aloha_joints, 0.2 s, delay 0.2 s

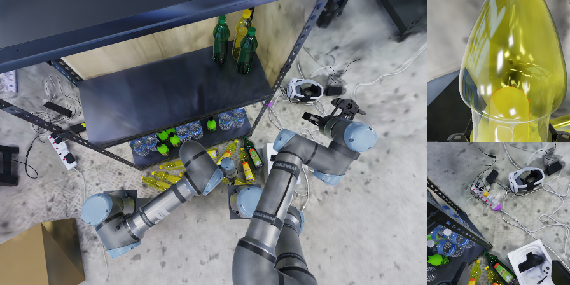R joints -120 -62 -130 -50 100 -1, 302 -578 840, 48 -8 -87, -41 -90 -14, 87. L joints -146 -178 -85 -6 68 -126, 128 -304 112, -30 -22 -93, 90 -38 -20, 68. Camera 3 -151 1677, 26 -1 -97, -4 -100 0
[-2.555, -3.103, -1.480, -0.111, 1.193, -2.192, 0.77, -2.090, -1.081, -2.267, -0.877, 1.738, -0.011, 1.00]

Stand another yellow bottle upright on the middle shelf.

[-2.561, -2.705, -1.771, -0.184, 1.399, -2.032, 0.33, -2.090, -1.081, -2.267, -0.877, 1.738, -0.011, 1.00]
